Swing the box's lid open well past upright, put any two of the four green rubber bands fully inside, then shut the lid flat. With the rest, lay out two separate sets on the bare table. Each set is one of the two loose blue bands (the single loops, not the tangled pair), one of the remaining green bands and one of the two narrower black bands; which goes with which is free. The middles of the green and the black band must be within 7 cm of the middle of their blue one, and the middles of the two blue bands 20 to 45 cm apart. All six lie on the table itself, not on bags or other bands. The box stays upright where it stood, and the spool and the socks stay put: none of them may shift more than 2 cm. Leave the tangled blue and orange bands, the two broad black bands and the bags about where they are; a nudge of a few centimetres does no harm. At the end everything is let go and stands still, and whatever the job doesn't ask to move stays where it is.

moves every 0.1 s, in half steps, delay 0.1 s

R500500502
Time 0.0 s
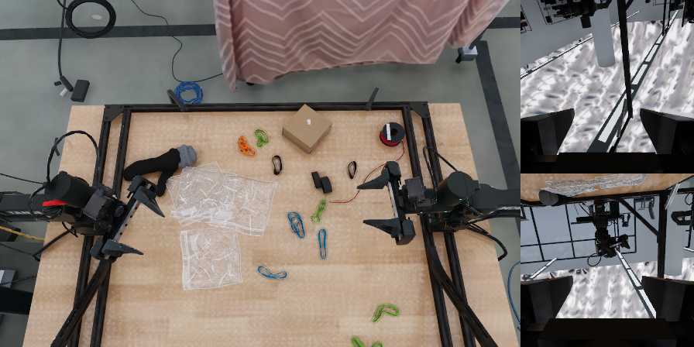C567 R552713319400501493507493400080 L442693297582473449549486586080

R499498506497502496500
R496494511493506493500
R495492517488508488500
R492490524483512484500
R489488530479516481500
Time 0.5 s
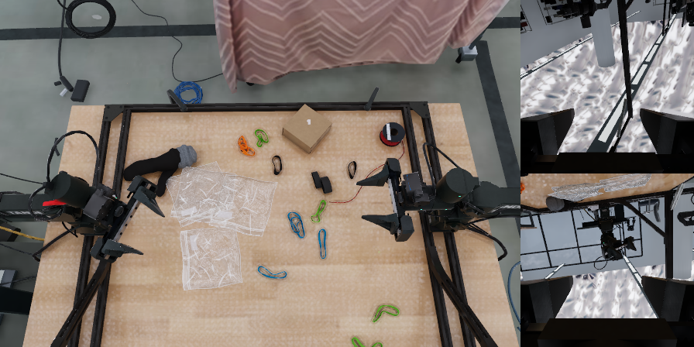C567 R551712322400506497502488401080 L442693297582473449549486586080

R485488535476518479500
R483488543474522478500
R479490548470524476500
R476490552466526475500
R473492559463530473500
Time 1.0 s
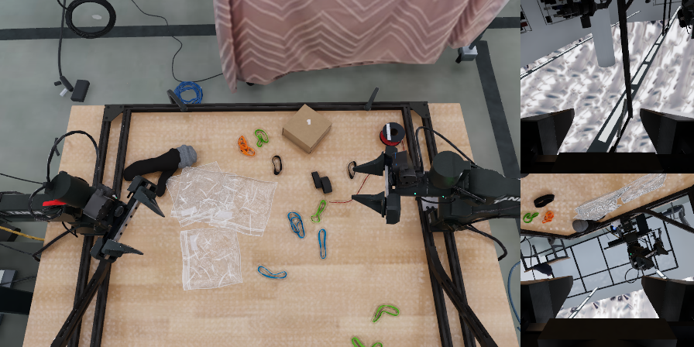C567 R547709332404526511480467408080 L442693297582473449549486586080

R470496566463534473500
R467502572462538476500
R466508578460540476500
R467516586458542476500
R470520592458544478500
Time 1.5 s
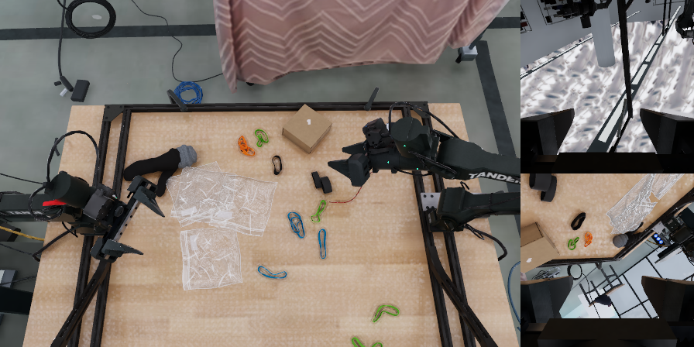C567 R539711351420554526444448435080 L442693297582473449549486586080

R473530596458548478500
R477538599458548480500
R484544600461548482500
R492552601461550482500
R497556598463550484500
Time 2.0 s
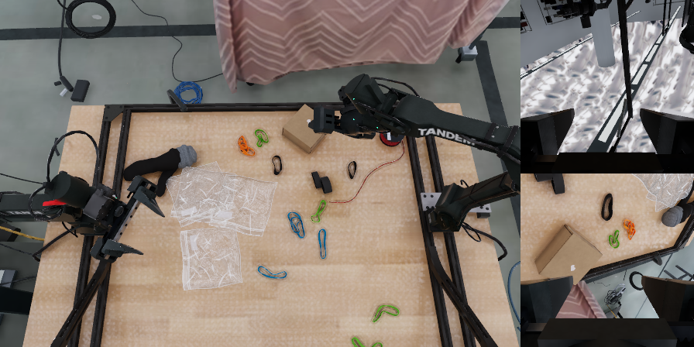C567 R533720376444577531417446484080 L442693297582473449549486586080

R503562595465548485500
R510564589467546485500
R517566582469544487500
R520564574474542488500
R523560565476538490500
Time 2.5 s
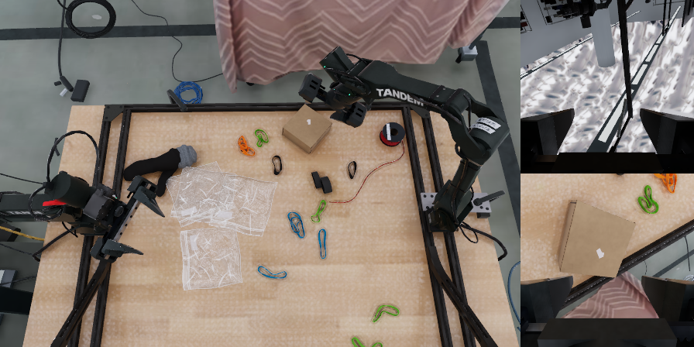C567 R536736399467591525415459533080 L442693297582473449549486586080

R523554553480532491500
R521548545483528493500
R518540536487522494500
R514528524491516495500
R510516515495510497500
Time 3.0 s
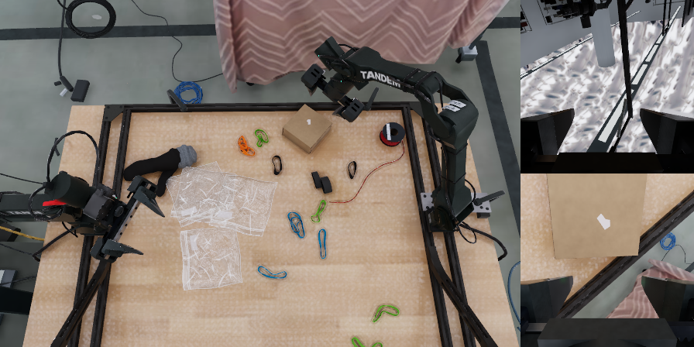C567 R541749410479596518424472559080 L442693297582473449549486586080

R505508505
hold
hold
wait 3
L505496503500498502500
L509492507
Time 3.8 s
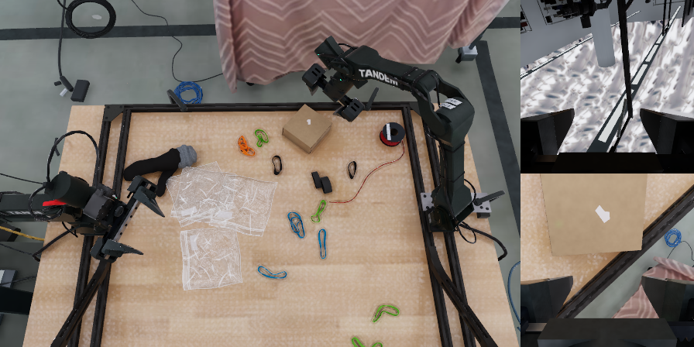C567 R542751412480597517425474561080 L442693297582474449549486586080

L513486508501496504500
L518484511503492506500
L525480514503492506500
L532478521501490508500
L538476524501488508500
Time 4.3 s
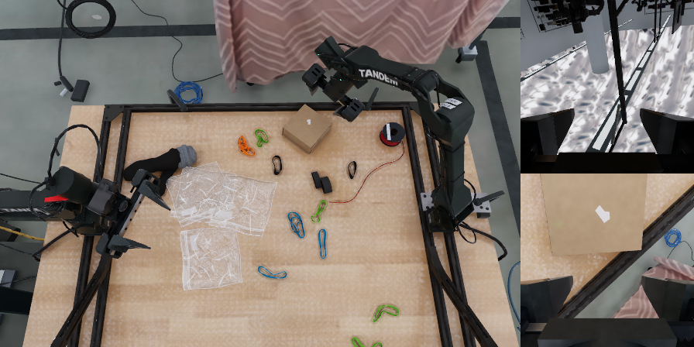C567 R542751411480597517425474561080 L447689300586478454544487589080

L545476527502488510500
L554478534504488512500
L563480537504486512500
L569484541502486512500
L577488548502486512500
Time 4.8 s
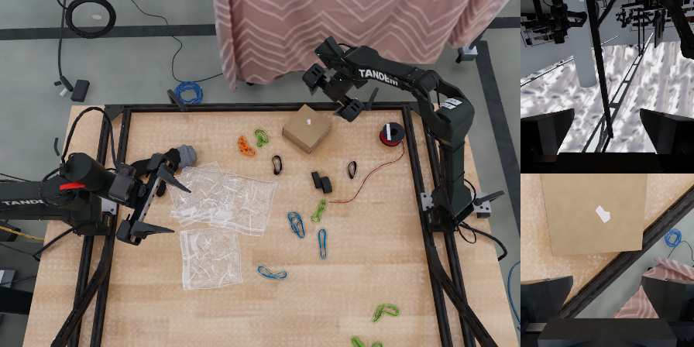C567 R542751411480597517425474561080 L460683308592487463536489593080

L584496557502484514500
L589504563502484514500
L592512570502484514500
L593524576500484514500
L594534582500484514500
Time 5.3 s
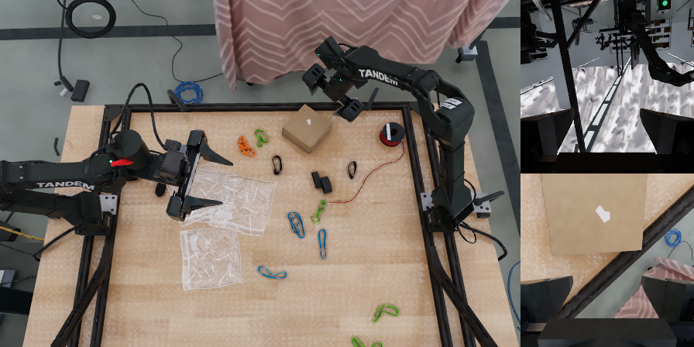C567 R542751411480597517425474561080 L483686324597501476524493597080

L591546589501484516500
L588556593500486514500
L582568594498486514500
L574576595498484514500
L566584595500486514500
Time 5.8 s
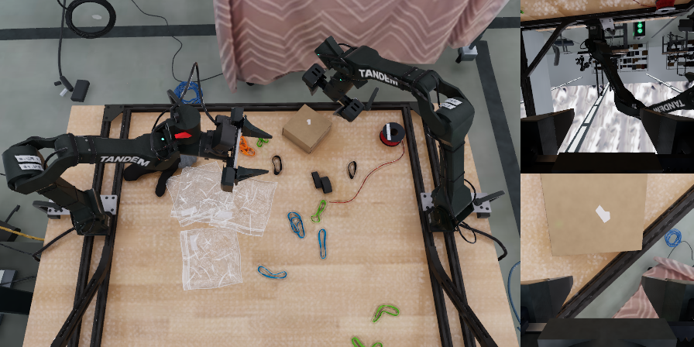C567 R542751411480597517425474561080 L504700347598514489512496599080

L558588596500486512500
L549592593498488512500
L540596585498488512500
L531594578498488511500
L524590571497490509500
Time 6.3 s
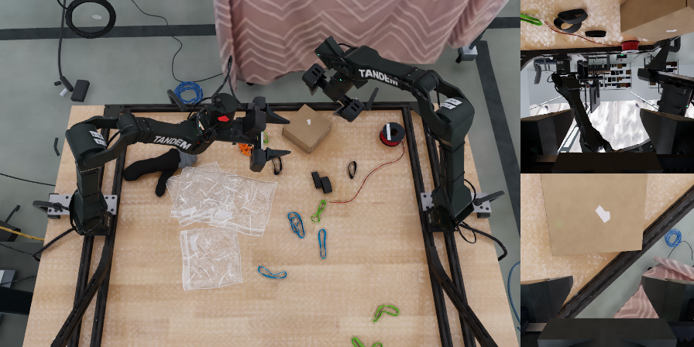C567 R542751411480597517425474561080 L517723369597525499501499600080

L516584564499492508500
L511574555499492508500
L505564546499494506500
L503554534499496504500
L502538524499496504500
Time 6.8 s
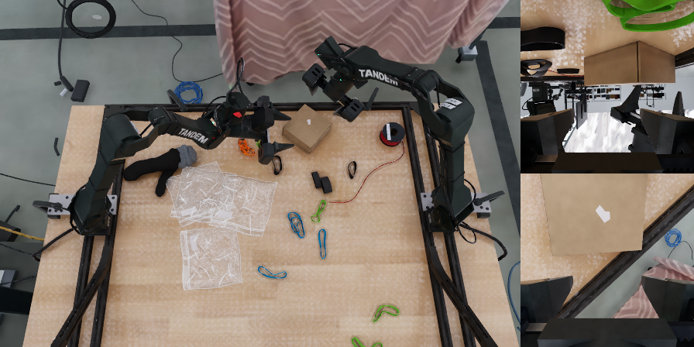C567 R542751411480597517425474561080 L520743383595532505494500600080

L501520516
L499508508
L500504502
hold
hold
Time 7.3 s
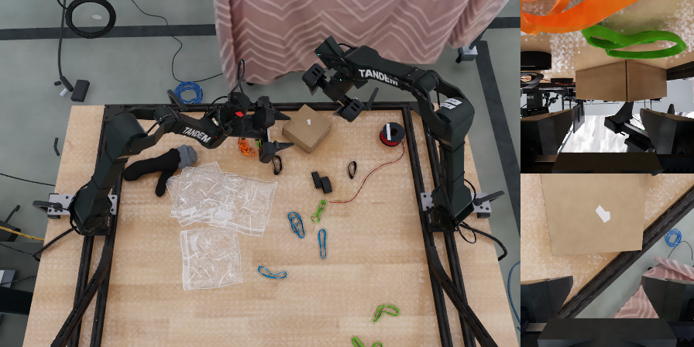C567 R542751411480597517425474561080 L520747386594533507493500600080

hold
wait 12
R498502500500500500460 L502498500500500500460
R494506499500500502460 L506498499502500498460
R496504501500500502460 L504498499502500498460
R496506499500498500460 L504498499502500500460
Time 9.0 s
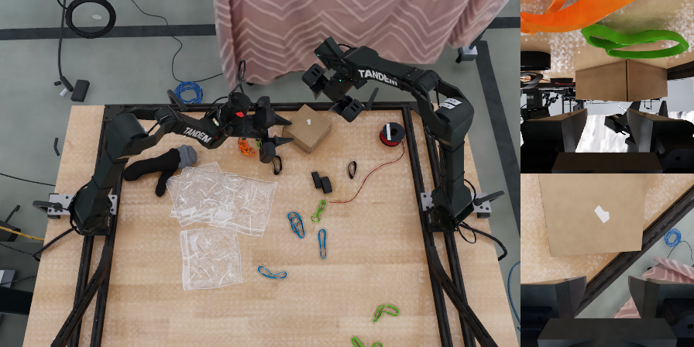C567 R542751412480596517426473561042 L521747386594532507493500600042

R496506499500498500464 L508498499500502500464
R496508499500500500480 L508496499500502498480
R498506500 L506498499
R496506499500500502500 L506498497
R496506499 L506498499
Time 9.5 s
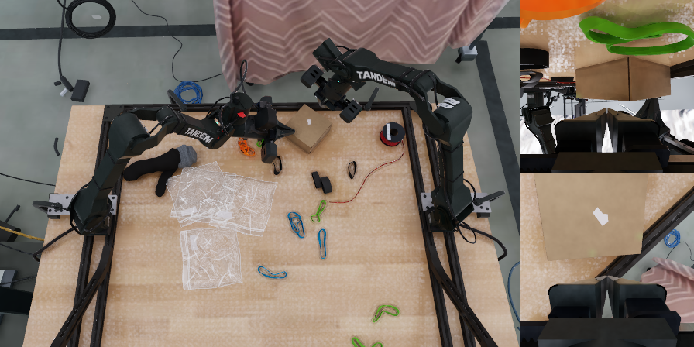C567 R541752412480596518425473561000 L522746385595532506494499600000

R498504500 L504502499
L502506500
L502506500
L500506502
L500504500
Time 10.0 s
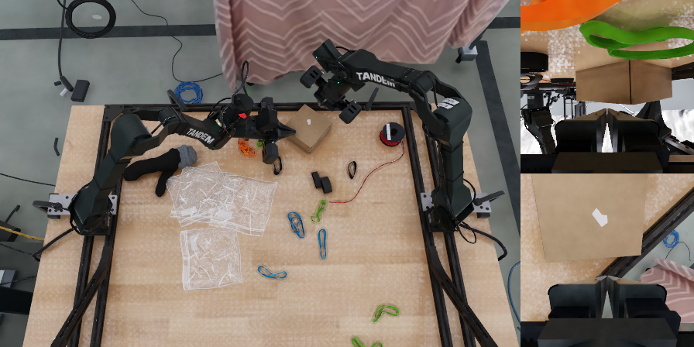C567 R540753412479596518425472561000 L523747385595532506494499600000

L500504500
L500506500
L500508500
L500504500
L500504500
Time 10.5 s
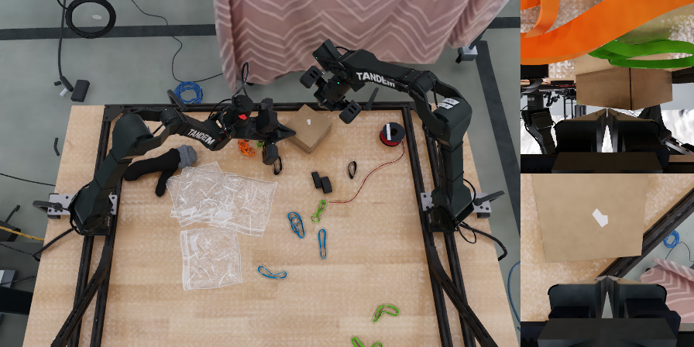C567 R540753412479596518425472561000 L523749385595532506494499600000

L500508500
L500506500
L500500500
hold
hold
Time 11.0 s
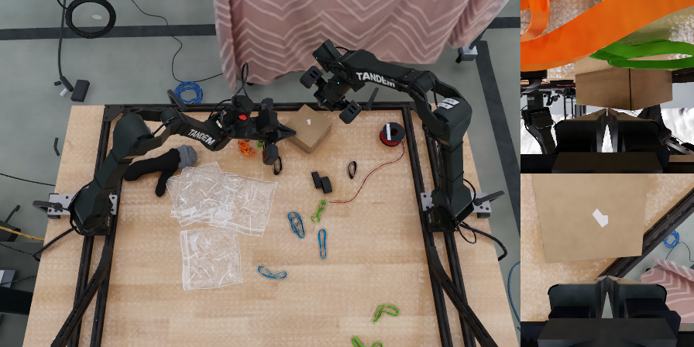C567 R540753412479596518425473561000 L523749385595531506494499600000

hold
hold
R498504498 L497498496
R497506494 L493494493
R495508493 L490496485
R493508493 L487498484
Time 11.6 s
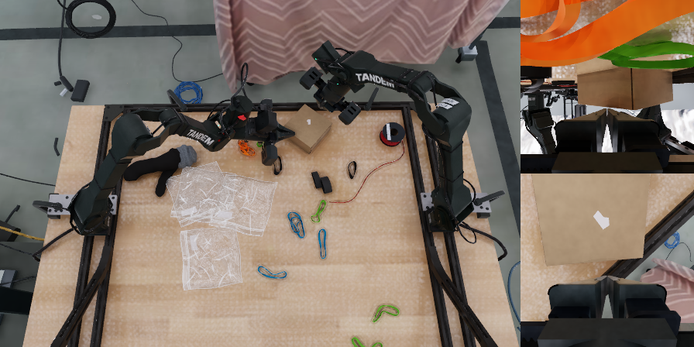C567 R540754411479596517425473561000 L522749384595532506494499600000

R491506493 L490506487
R493502493 L492512491
R492500491 L501508504
R492500491 L509502509
R493498495 L512498512
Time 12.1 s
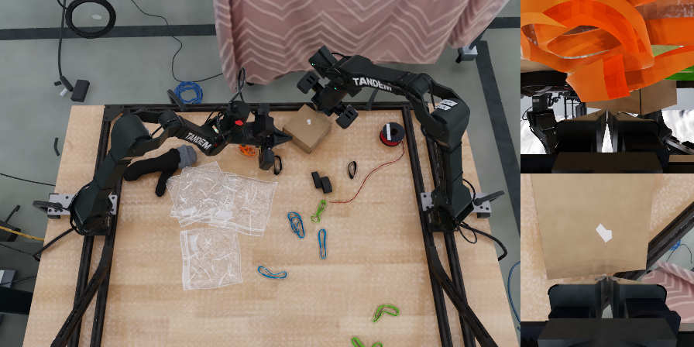C567 R538755408479596517425473561000 L520750383595532506494499600000

R496498499 L512496512
R498502498 L507498507
R498504498 L503496506
R497506496 L499496504
R495504497 L499496504
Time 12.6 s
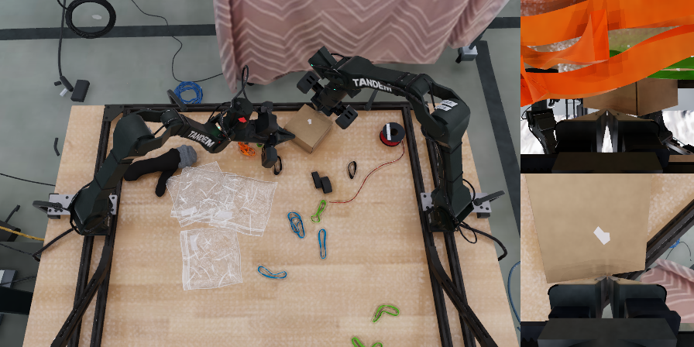C567 R538755409480596519426472561000 L522750383595532504495500600000

R495502497 L501494504
R495500497 L501494504
R497502496 L501494504
R498502498 L501492504
R497502496 L501492504
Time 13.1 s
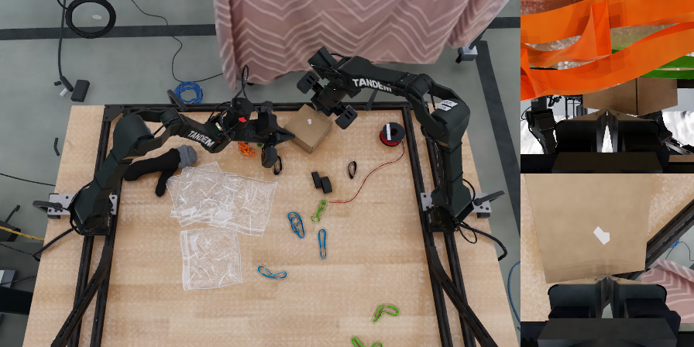C567 R538755409479596519426472561000 L522750383595532505495500600000

R497502496 L501490504
R497502496 L502488502
R497502496 L502488502
R497502496 L503484504
L501478504
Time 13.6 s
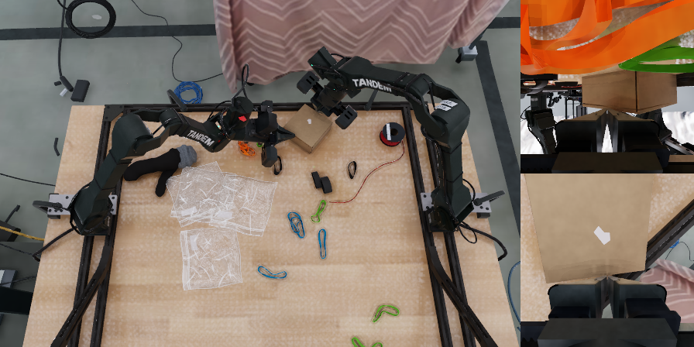C567 R538756409479596519426472561000 L522749384594533505495500600000

L503470504
L503468506
R500498500 L498476500
R503496504 L495482495
R503498504 L492498491
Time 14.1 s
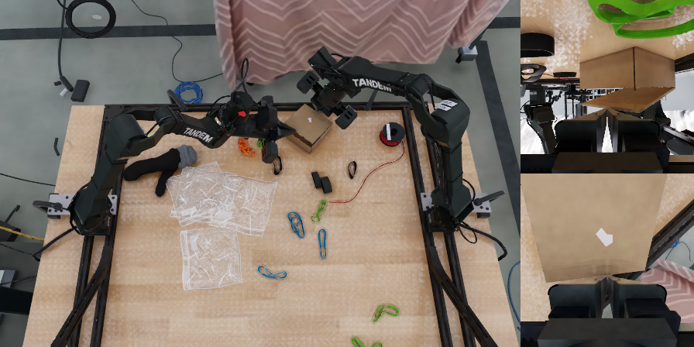C567 R538756409479596518426472561000 L522743384595532505494500600000

R503496508 L492512487
R501496506 L494520491
R501496504 L497522496
L503518504
L508516509
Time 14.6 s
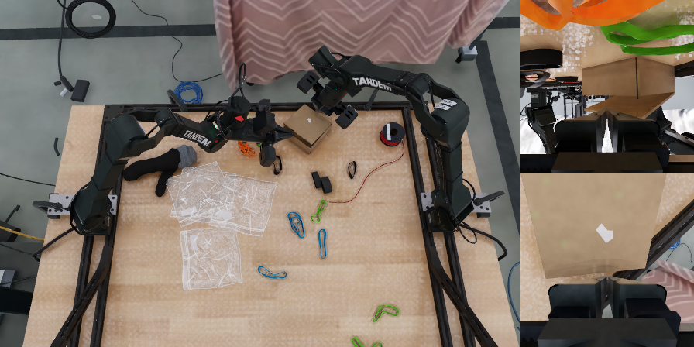C567 R538756409479596517426473561000 L521747383595532506494499600000

L514510512
L514502514
R502496502 L514486512
R502490502 L509476509
R503488504 L508472509502500500500
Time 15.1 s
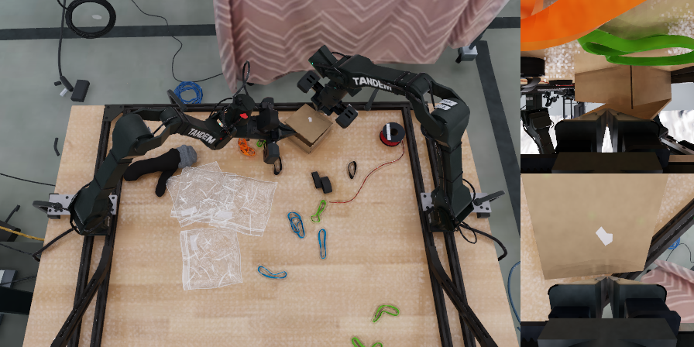C567 R538755409479596518426473561000 L523748386595532506494500600000

R505490505 L508472509
R503488504 L509472509
R503488504 L509470509
R503490504 L507478505
R504492501 L507480505
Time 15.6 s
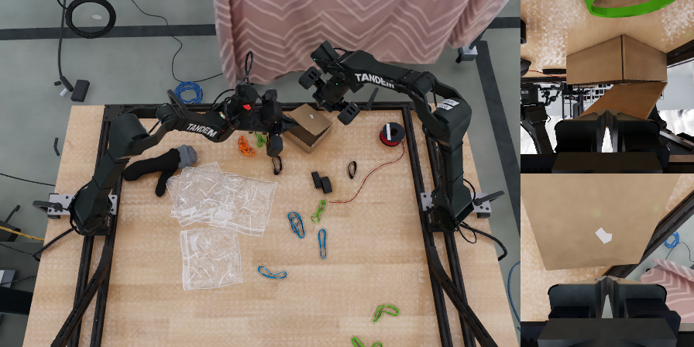C567 R539752410479596518426473561000 L525741389595532507493499600000

R502490502 L508480509
R502488502 L509476509
R502488502 L508478509
R500492502 L505484505
R500496502 L507486505
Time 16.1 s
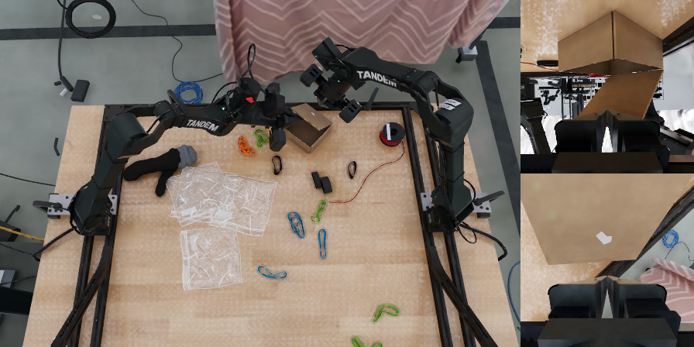C567 R540750411479596518426473561000 L527737391594532507493499600000

L507486505
L507484505
L507488505
L505488505
L505490503
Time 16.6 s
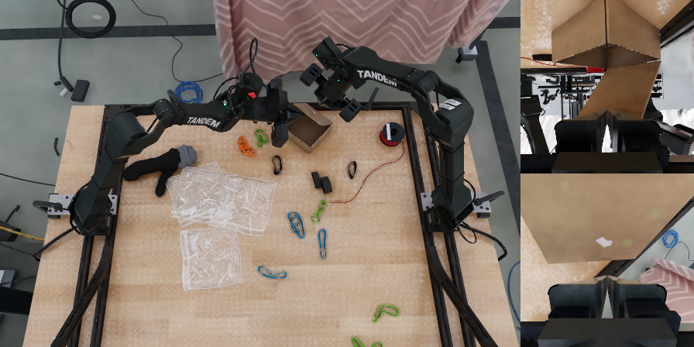C567 R540750411479596518426473561000 L529734392595532507493499600000

L505492503
L505490503
L504494501
L504494501
L504492501
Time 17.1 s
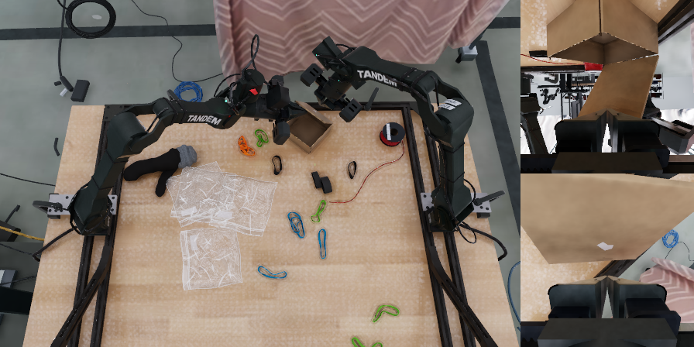C567 R540750411479596518426473561000 L530733393595532507493499600000

L505492503
L505492503
L505492503
L503494504
L505492503
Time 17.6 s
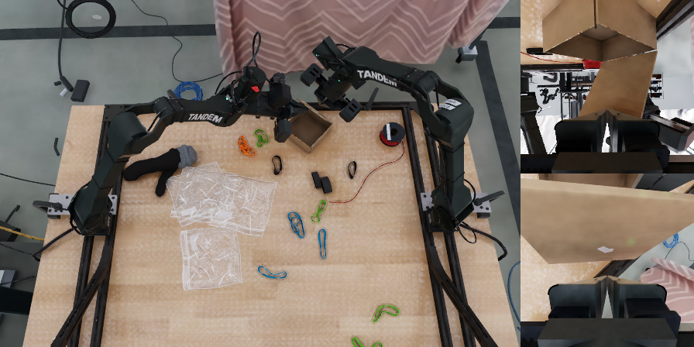C567 R540750411479596518426473561000 L530731394595532507493499600000

L504492501
L504494501
hold
hold
hold
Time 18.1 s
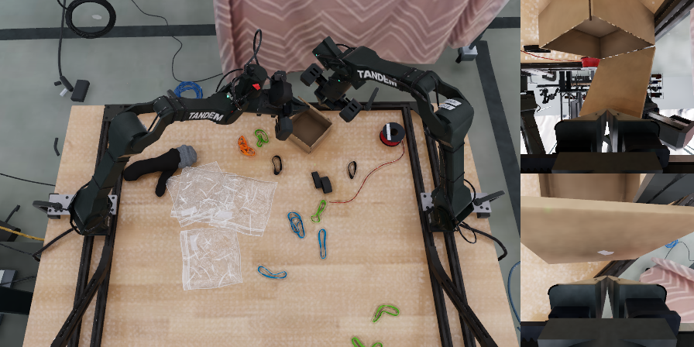C567 R540750411479596518426473561000 L531730395595532507493499600000

hold
R525460490496514503500
R549418480493530505500
R563402464491540508519
R563408451491540508519
R557414440491538508534
R553414437491538508521
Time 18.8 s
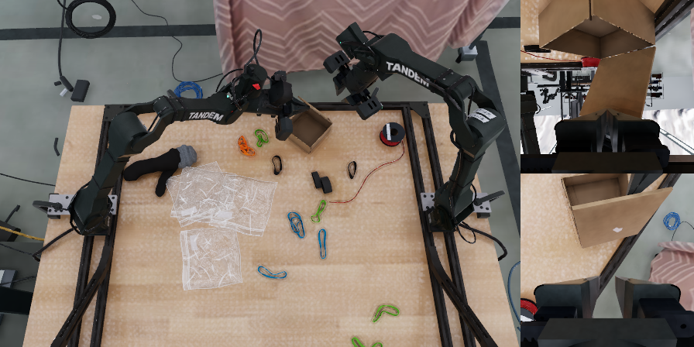C567 R552730404479596518446473580022 L531730395595532506494499600000

R532450460495524505512
R510482486498508502500
hold
hold
hold
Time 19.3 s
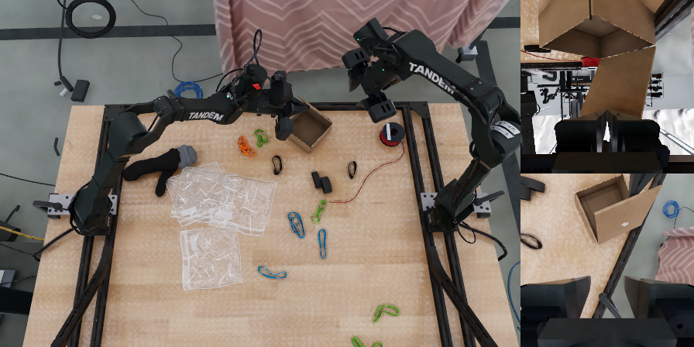C567 R558721397479596519458474587038 L531730395595532506494499600000

L505496505500500500514
L513490508500502498509
L516488512500502498512
L516488512500500500505
L516492514500498500512
L518492511500500500509
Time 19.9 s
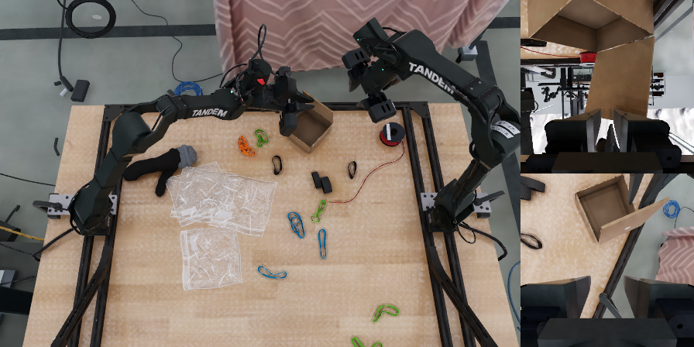C567 R558721397479596518458474587038 L534728397595531505495499600016

L518494511500500500513
L518496511500500500509
L518498513500500500514
L519504515500500500510
L518504513500500500514
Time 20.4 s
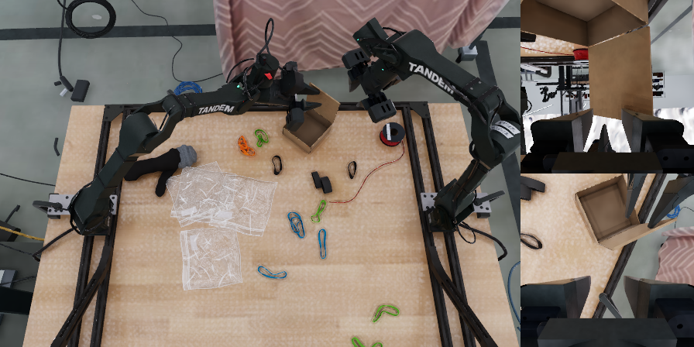C567 R558721397479596518458474587038 L539727401595531506494499600036

L518506513500500500509
L518508511500500500514
L518510511500500500509
L516510510500500500513
L514514510500500500509
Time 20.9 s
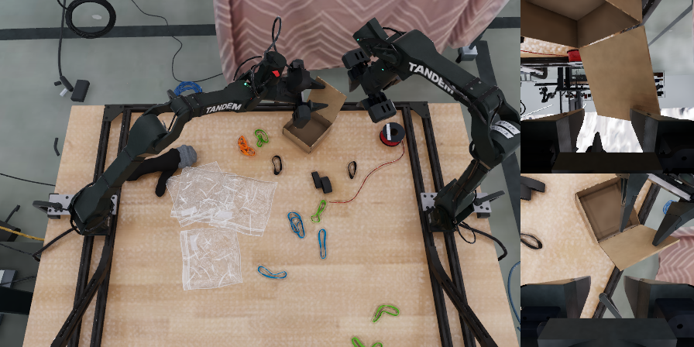C567 R558721397479596518458474587038 L544729404595531506494499600057

L514516510500500500514
L511516508500500500509
L507510505500500500505
L507510505500500500509
L509512505500500500508
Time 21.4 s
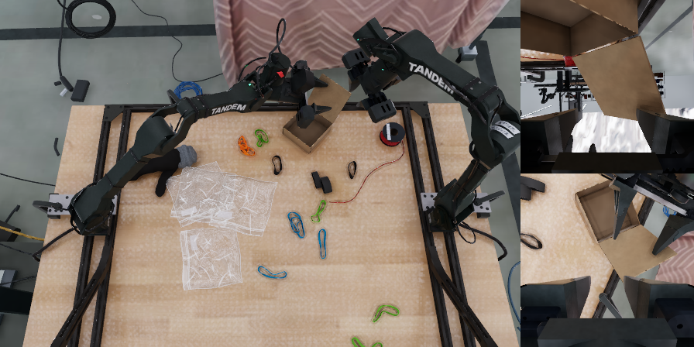C567 R558721397479596518458474587038 L546733406595531506494499600073

L509512505500500500505
L493482495
L476456490
L482466491
L493488497
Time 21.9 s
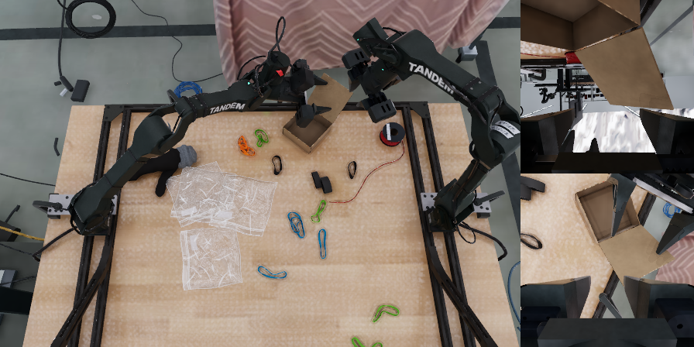C567 R558721397479596518458474587038 L545729405595531505495499600079

hold
L500504498
hold
hold
hold
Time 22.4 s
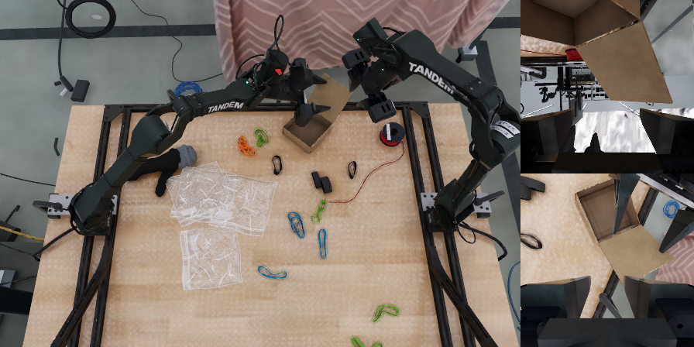C567 R558721397479596518458474587038 L545729405595531505495499600079

hold
L498498498498498502500
L486498502497496507500
L470498501494492513500
L453498497491488522500
L436498494488484528500
L417498489485482535500
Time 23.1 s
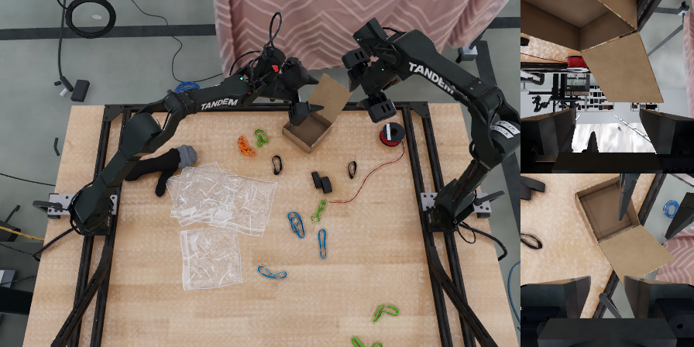C567 R558721397479596518458474587038 L538728404590542509488503599079

L398502482484480539500
L378504471484480541500
L362506459485480545500
L348508451485480547500
L339508443486482549500
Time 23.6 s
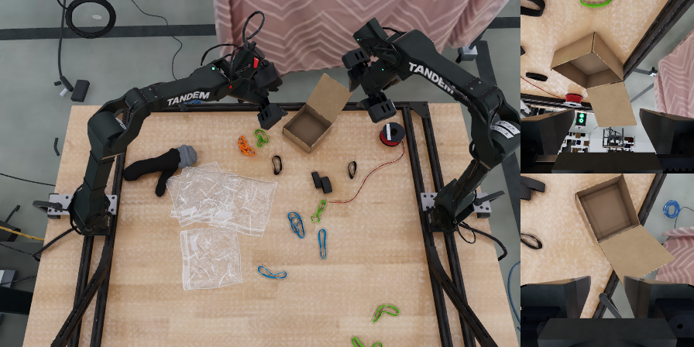C567 R558721397479596518458474587038 L509728397568572515470508595079

L333510434486484549500
L331508430487486547500
L339508429489488544500
L351506433490490540500
L370506438492492536500
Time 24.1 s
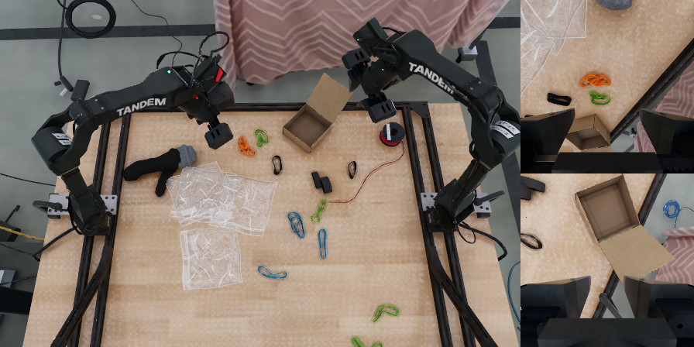C567 R558721397479596518458474587038 L469729381532594512456503590079

L394504448493494530500
L419502462495496521500
L452502477498498512500
L482500491
L496500499
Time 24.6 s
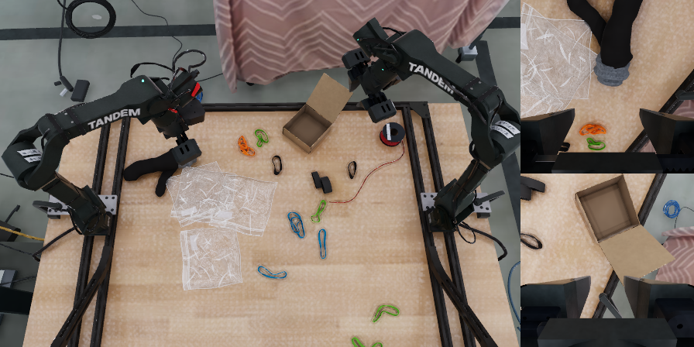C567 R558721397479596518458474587038 L448730371514599509453499588079

hold
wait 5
R493506493500498498500
R473520472497490496500
R448538443493482495500
R431554414491474491500
